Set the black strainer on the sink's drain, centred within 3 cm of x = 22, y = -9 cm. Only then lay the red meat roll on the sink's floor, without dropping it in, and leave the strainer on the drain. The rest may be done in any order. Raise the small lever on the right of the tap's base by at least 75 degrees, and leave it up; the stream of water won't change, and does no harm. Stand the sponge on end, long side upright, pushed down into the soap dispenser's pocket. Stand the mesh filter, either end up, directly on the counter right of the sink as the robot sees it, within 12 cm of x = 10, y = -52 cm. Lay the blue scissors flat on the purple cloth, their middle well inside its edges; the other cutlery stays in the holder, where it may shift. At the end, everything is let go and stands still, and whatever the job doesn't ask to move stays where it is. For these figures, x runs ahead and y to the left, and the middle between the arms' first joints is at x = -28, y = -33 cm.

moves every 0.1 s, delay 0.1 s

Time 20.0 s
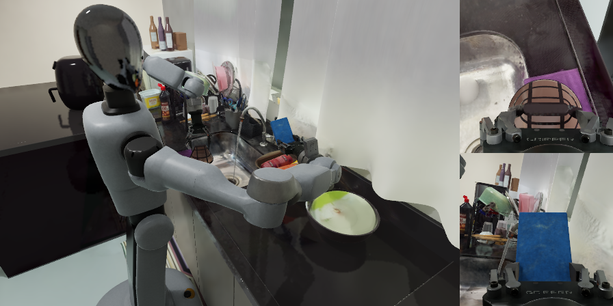C531 R558630502476507597595482525063e521600364 L468668530511591461403501474079e383556577

L534502443500498501490
L534502444500498501490e559494491
L536502445501497500490e558496487
L537501445500496499490
L537501445500497499490
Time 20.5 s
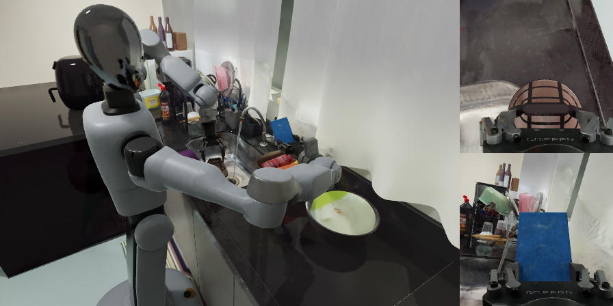C531 R558630502476507597595482525063e521600364 L487669501513591462405500468079e412551571

L538501447500497500490e558491465
L538500448500497500490e554489459
L538500451501497499490
L528508464
L520514474500498499490
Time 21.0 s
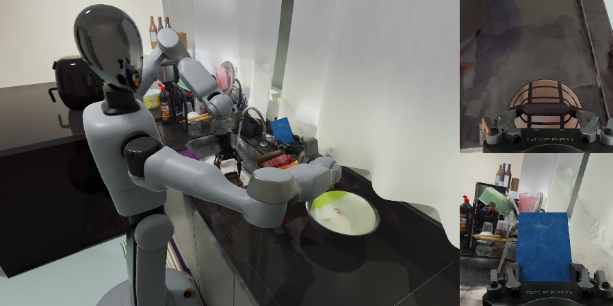C531 R558630502476507597595482525063e521600364 L504670475515591463407500462079e438548555

L510521489e520507486
L503523496e515507491
L500521502
L500516501
L501508500
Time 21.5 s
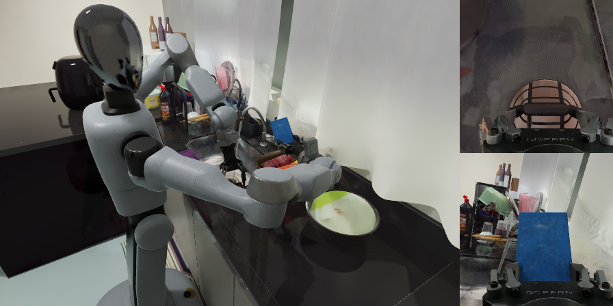C531 R558630502476507597595482525063e521600364 L508680470517591463408501461079e447552550

L501503501
hold
hold
hold
L500500500500500500521
L500500500500500500521
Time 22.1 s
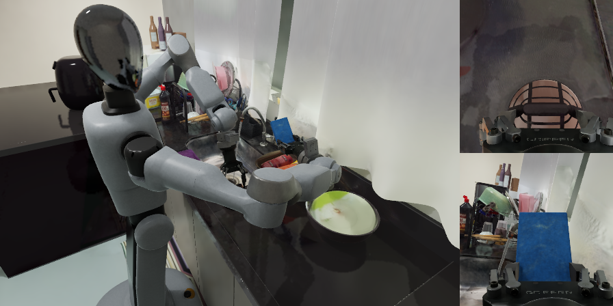C531 R558630502476507597595482525063e521600364 L508680470516591463408501461080e448553550

L500500500500500500518
L500500500500500500506
hold
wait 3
L498490505
L496479509
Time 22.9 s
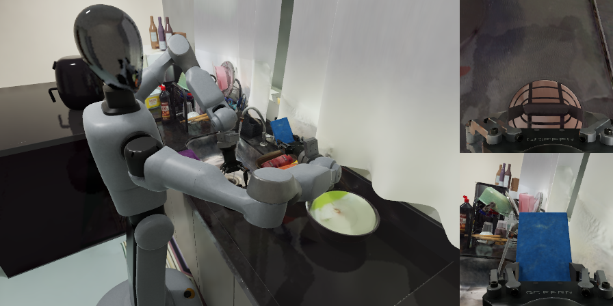C531 R558630502476507597595482525063e521600364 L508680470516591463408500461099e446552551

L499459519497495500500
L501447525493490499500
L514447528487480498500
L519457527483474498500e453495526
L522462529482472498500e457499523
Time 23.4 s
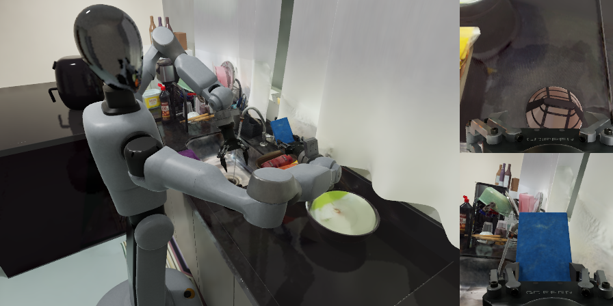C531 R558630502476507597595482525063e521600364 L511658481527585454418495442099e429547561

L523461528482472498500
L523462527481472498500
L522463527481472497500
L522463527481472497500
L522463526481473498500e471507511
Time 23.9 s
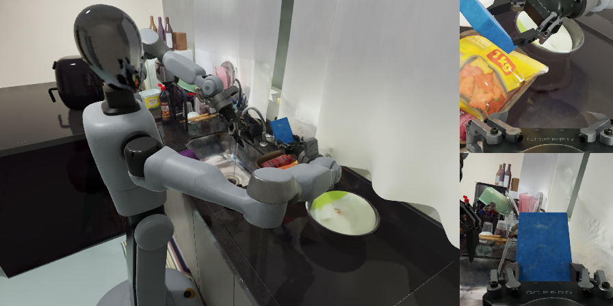C531 R558630502476507597595482525063e521600364 L525638496556566450457471414099e409551572

L522462525482473498500e476507508
L522462526482472498500
L519465521483476498500
L516469518486480498500
L512477513490485498500e495516510
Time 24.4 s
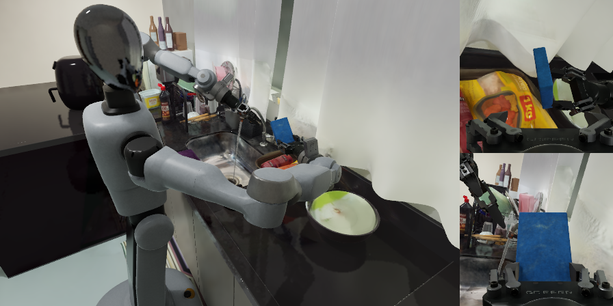C531 R558630502476507597595482525063e521600364 L537620510580549465499444417099e399555577

L508483507493490498500e498520512
L503493501495495500500
L500497497
L499499498
L499500498
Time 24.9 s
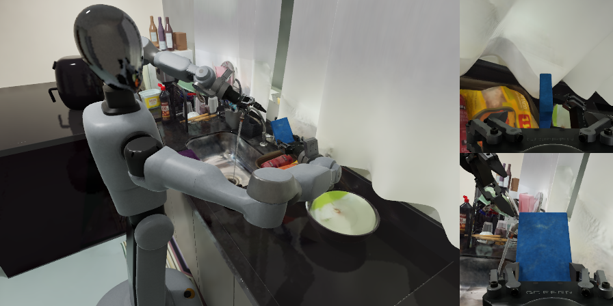C531 R558630502476507597595482525063e521600364 L540614514585545472508437423099e398559580

L499500498
L499500498
L499500498
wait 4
L507504498500500500460
L513507495501500500460
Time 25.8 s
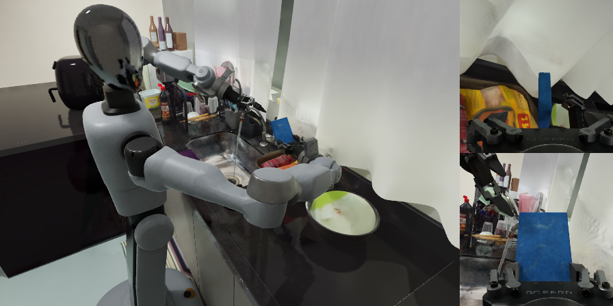C531 R558630502476507597595482525063e521600364 L540614513584545471508437423095e399560580

L522511493501500499460e527512503
L528512492500500499460e532519504
L523512495499500500460
L517505498500500499462
L510501501500499499477e508510502
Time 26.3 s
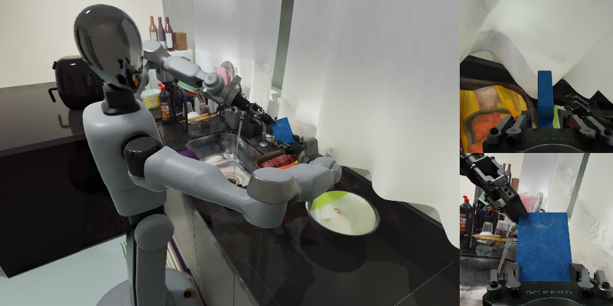C531 R558630502476507597595482525063e521600364 L549620509584546471508437423026e410564580

L504500501500500500489e504509503
hold
hold
hold
hold
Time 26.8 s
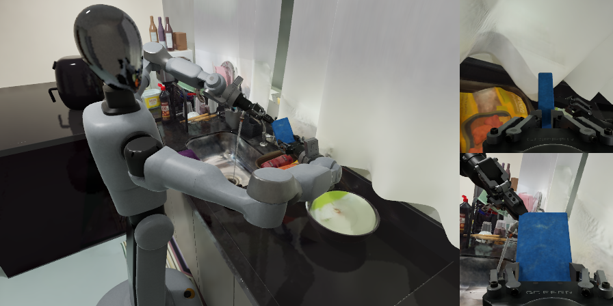C531 R558630502476507597595482525063e521600364 L551620509584545471507437423012e412566580

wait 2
R499500500500499500523
R499500500500499500523
R501500500500500500517
R504500499500501500505
R504500499
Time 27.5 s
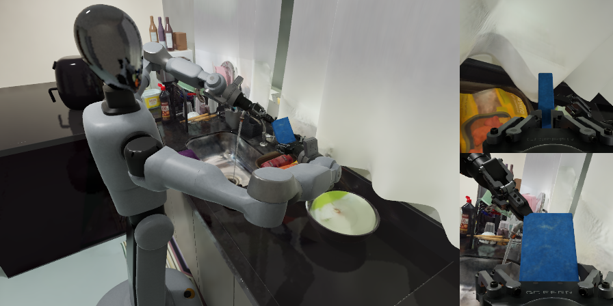C531 R557630503475507596595482526085e521600364 L551620510584545471507437423012e412566580

R503500499
R502500499
hold
L500500499500500500506
L497492506
L493484512
L486469528503497499500
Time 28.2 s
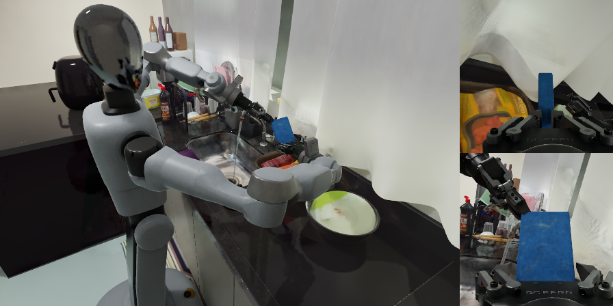C531 R558630502475507597595482526085e521600364 L550619511584546471507437423013e409566581

L481461539505496498500e462512511
Re501492502 L475461547510493497500e457516511
Re501491503 L472468552514490496500
R498506508497503500500 L469469549516490496500
R496509515496506502500 L470470552515489496500
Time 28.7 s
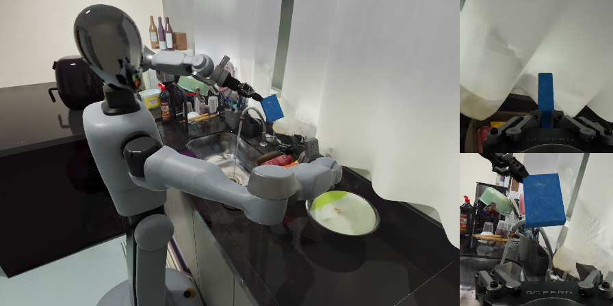C531 R559631503477508597595482524085e521598364 L539602535589545490516451415013e391570584

R488517526492509504500 L473476556515489498500
R487525534488513505500 L475481558515489500500
R480529542486514506500 L481486562513489503500
R477531546486515507500 L485490565512489505500
R476532547485516507500 L490495570510489507500
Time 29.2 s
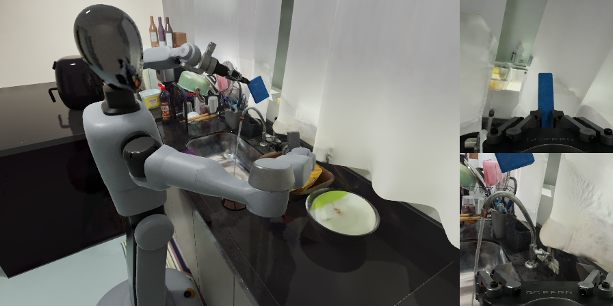C531 R557642518500525597600492502085e523595368 L527592565587545520533475409013e378572584

R477532546485516506500 L493499571509489508500
R479526540488512505500 L498508571507489510500
R482522534490510505500 L501516569506489512500
R490518522492508503500 L505534562503489513500
R491512516495505502500 L507546554500490514500
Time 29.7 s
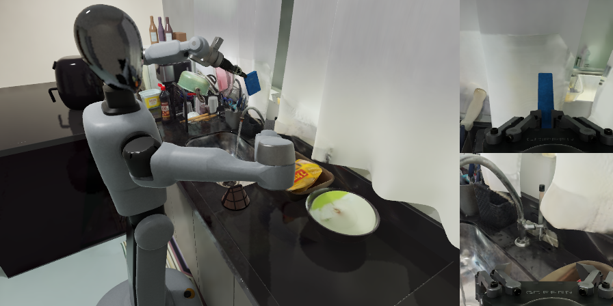C531 R550656538521547586597500477085e529592386 L526596598573554541552495415013e382569583

R497507506497503501500 L509559537497492515500
R498504501 L512563525495493514500e540484493
R501502498 L514566518495494513500e543487492
R501502499 L513563520495494511500
R501502499 L515553522496495507500
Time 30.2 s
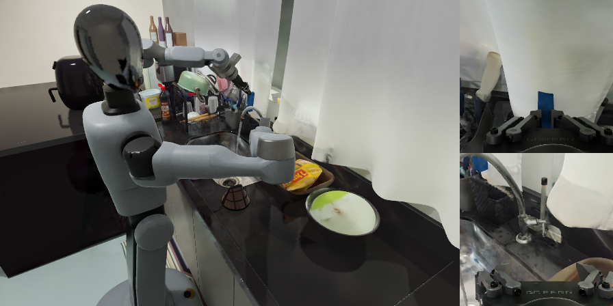C531 R549658541523550584596500474085e530592392 L533630613551574544562504422013e402564581

R501502499 L517541525498497504500
R501501499 L514525521
L509517517
L505507509e509497496
L501503504e505494496
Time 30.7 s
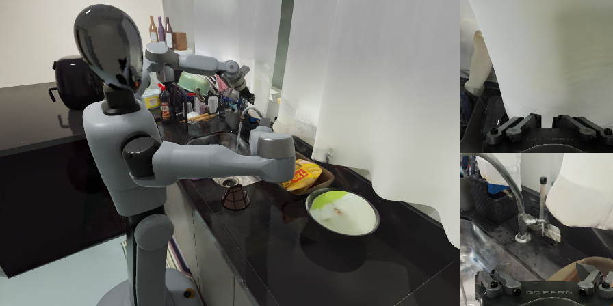C531 R549658541523550583596500473085e530591392 L539642620547576544563505423013e413566580

L500498502
L500498502
hold
hold
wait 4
R500500500500500500460 L498504500
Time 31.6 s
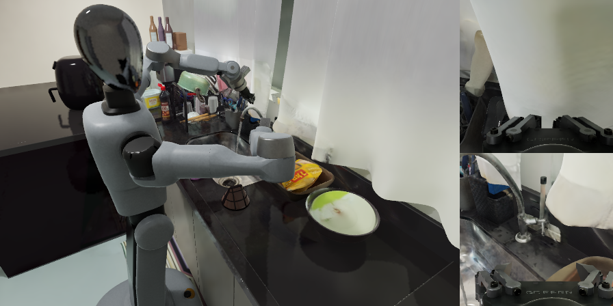C531 R549658541523550583596500473085e530591392 L539643621547576544564505423013e414565580

R500500500500500500460 L497509499500501500500
R503507509500499500460 L497514499
R506514518500499500460 L498517499
R510525530499500501461 L499520499e505500499
R512532537499500501473 L499522499e506500498
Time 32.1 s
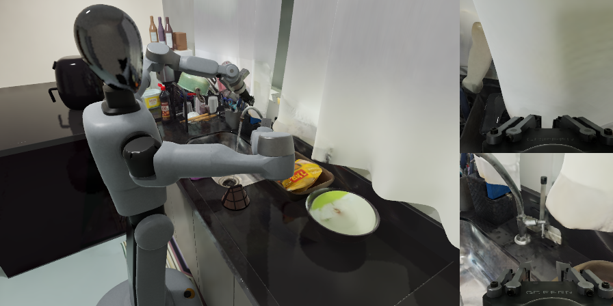C531 R551661546522550584597500474025e531593398 L538647621548576544563505423013e414567580

R514534542499499501489 L498527498
R516534542 L499531498
R517533542 L498535498
R516534541e491517552 L498533499
R515525537e489511548 L499524498
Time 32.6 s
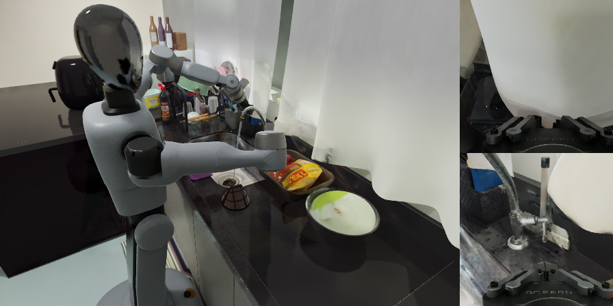C531 R557678569520551584597502475002e530603422 L538661621548576544563505423013e417569581

R514515533 L499518498
R512505527 L500508498
R508504521 L499505499
R505502511 L500502499
R502501503 L500502499e502497498
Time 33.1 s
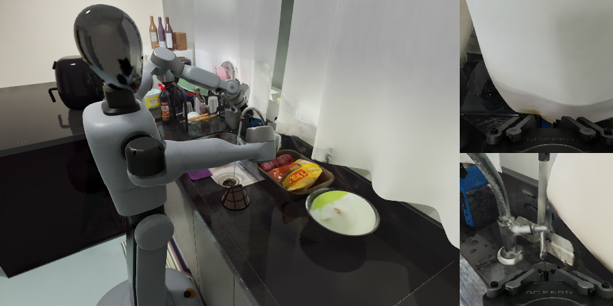C531 R562682581521551583597500475002e526607437 L538665621548576544563505423013e418571581

L499502499
hold
hold
hold
hold
R498492499 L501500499500500500520
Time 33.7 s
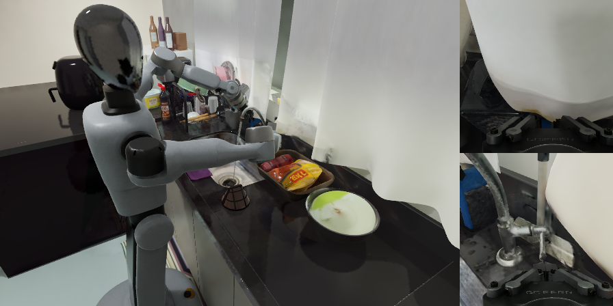C531 R562682581521551583597501475002e526607438 L538666621548576544563505423013e419571580

R497485498501499500500 L501500498500500500520
R499477502502499499500 L500500497500500501515
R501475505503500498500 L498499497500500501505
R502474510504500498500 L486493490
R503477513504500499500 L475488483
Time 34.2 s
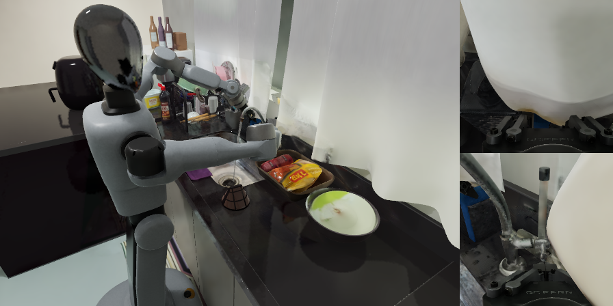C531 R562675582521549584597500475002e526604437 L537665620547576544563506423032e417570580

R504481517504500499500 L468478480
R505483520504500499500 L465470479
R505489519504500499500 L473474485
R504494517503500499500 L482484488
R502498509 L490496494
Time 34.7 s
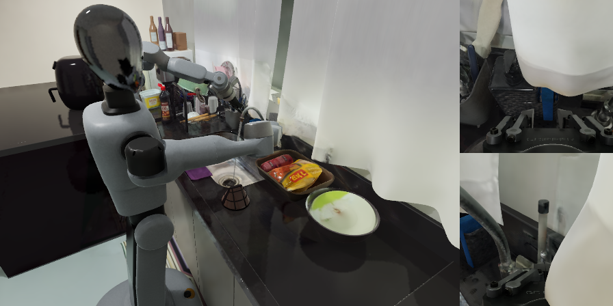C531 R564667590522544587597501475002e525604441 L523653613547576544563506423032e401565582

R500499504 L497499498
L499502499
hold
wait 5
R498497494500500500540 L496496503504506504540
R497494489500500500540 L493492507507511508540
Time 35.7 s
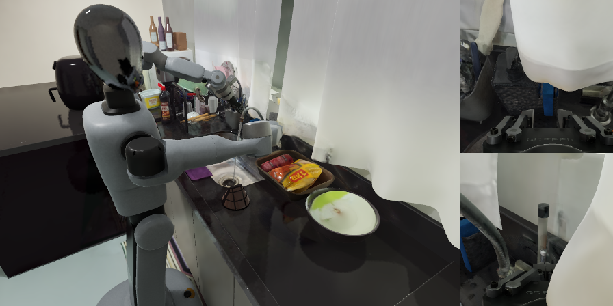C531 R563667591522543588597501475011e525604441 L521652612547577544560509420042e399562581

R496490476499501500540 L489482514513519514540
R495487466498503501535 L484475520519526520539
R490490456494506504524 L482471523521529522528e509438461
R487493451492509506512 L480472524522531523515
R485496449490512507500 L477472530523531524500
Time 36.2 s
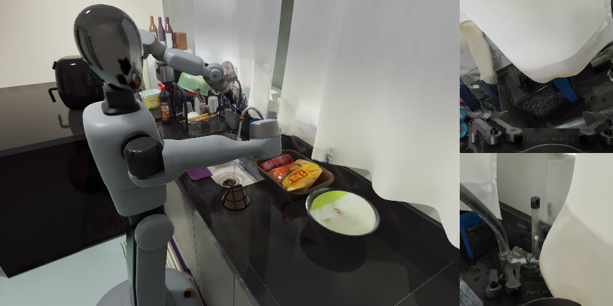C531 R562664576527549583595502467064e529598429 L515643618543578547514545412098e400549573

R485500448488514508500 L477479527521529525500e512463463
R484500450488514508500 L481480524520530525500e520461456
R486499450488514508500 L481479524521531526500
R488500449487515508500 L480486526520530526500
R489500449488515508500 L483489524518530526500
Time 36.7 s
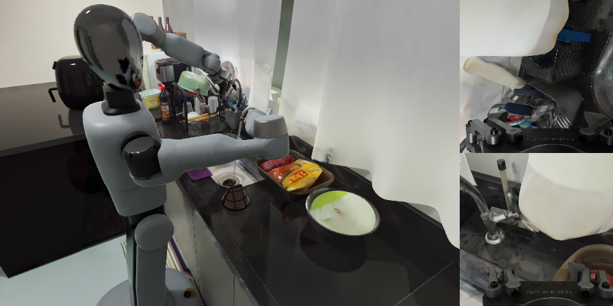C531 R556665549538570561581506442065e531589416 L505633630536576554443564448099e407532554

R489499452489514507500 L484493524518530528500
R491500453488514507500 L486496524518530528500
R492499463490511505500 L487502523516530528500e515500493
R495498470493508504500 L486505525516528528500e513503498
R496500477495506503500 L488509527515525525500
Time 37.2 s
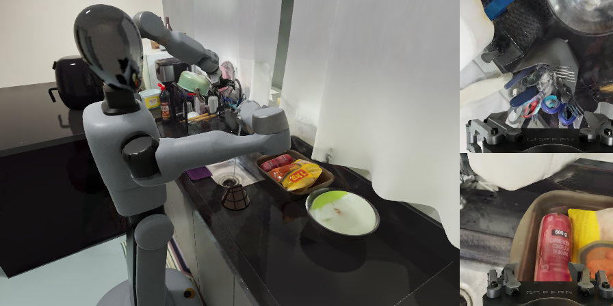C531 R551666527540584536564502423065e530583411 L498632642530574560405529511099e415528547

R499499483497505502500 L489515527513523523500
R499500492498502501500e502510496 L490516524508515515500
R501499496e503513496 L494514518504507507500e503510514
R500502499 L498506510501502503500e498506511
R501501498 L501502503
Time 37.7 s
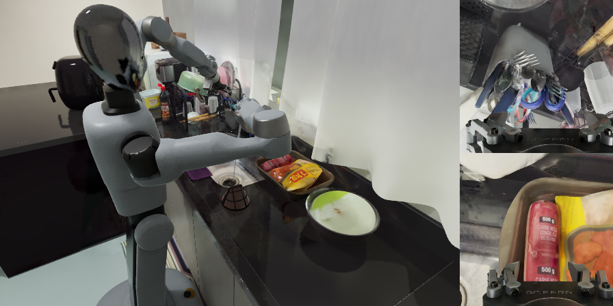C531 R550665522540587530560500420065e530585410 L493638653526572564408498540099e421532549

R501500498 L505497500
R501500498 L502499500
R501500498
hold
hold
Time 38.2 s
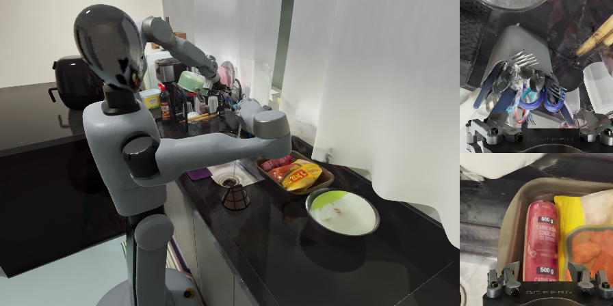C531 R551665521540587530560500420065e531585410 L493638653526572564408498540099e421533550

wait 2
R505511505500504500500 L503507505
R509521509500507500500 L505514511
R511529511500506501500 L508523519500500499500
R513530510500504501500e502524515 L511526525
R514527508e501523511 L509523522
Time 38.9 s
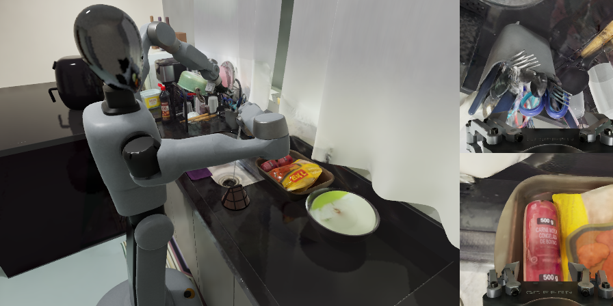C531 R554673524542587527554500416065e531589415 L496645658526573563408498540099e424538554

R510526507 L508516518
R509519506 L506509513
R508517503 L504508510
R504509502 L503504506
R502505500 L501501503
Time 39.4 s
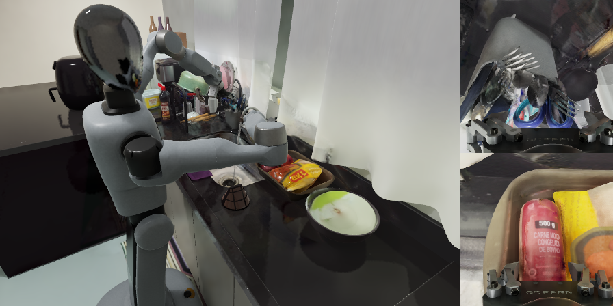C531 R559682527542587527553501415065e531596418 L499653665527572564408498540099e429545560

R501503499
R501502499
R501502499
R501502499
R501502499
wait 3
R500501499500500500478 L500499500501499500460
R500501499500500500478 L500499500501499500460
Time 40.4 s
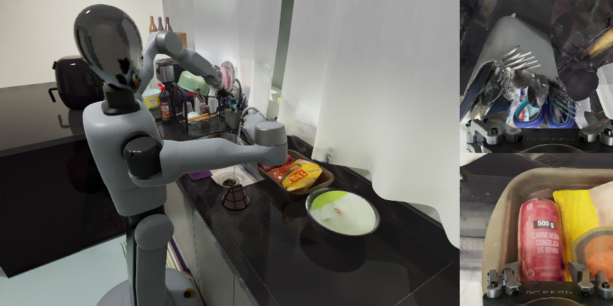C531 R559683527542587527553501415062e531597419 L499653666527572564408498540095e429546560

R499500500500500500484 L501501499500500500468
R499500500500500500488 L500502499500500500487
R499500501500500500488 L500501499500500500488
R499500501500500500488 L500501499500500500488
L500501499500500500488
R499491500 L497494498
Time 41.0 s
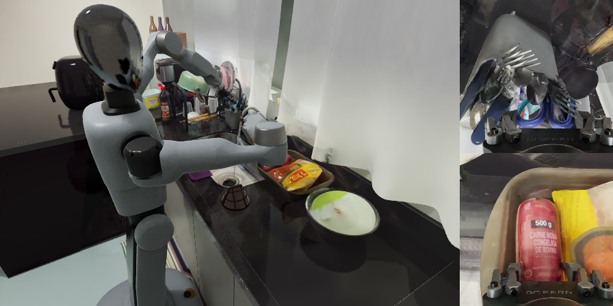C531 R560683527542587527553500415056e531596418 L499652666527572565408498540071e429545560

R499481500 L495487496
R500464502 L492476495
R504448505 L490469494
R497447507502498498490 L488459492
R487456508502496498490 L486453491
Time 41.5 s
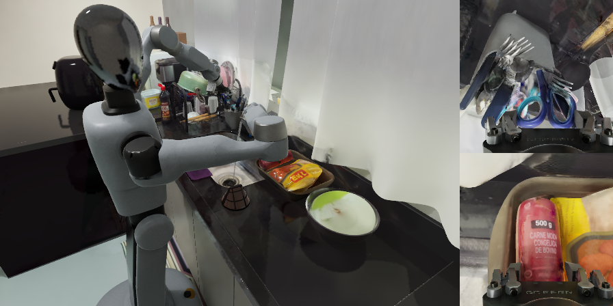C531 R558672526541588525553500415056e531592418 L496643662527572564408499540071e424539556

R462474511502490499490 L486449490
R446486513502487499490e500498501 L488448490e470477484
R435494514501485499490e499501505 L487450489e470480485
R432496515501484499490 L489452488
R437496515501485499490 L491456490
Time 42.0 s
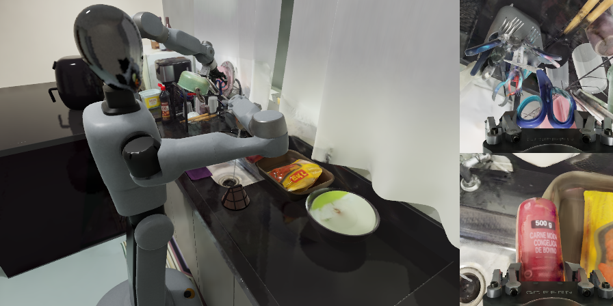C531 R536666530536588532568500426055e530588418 L489620656526572564408498540071e412528548

R445496513501487499490 L490460493
R463495510502491499490 L492472495
R475494508502494499490 L494480498e486496498
R490494506501497499490 L496491500e490500502
R496493505 L500495500
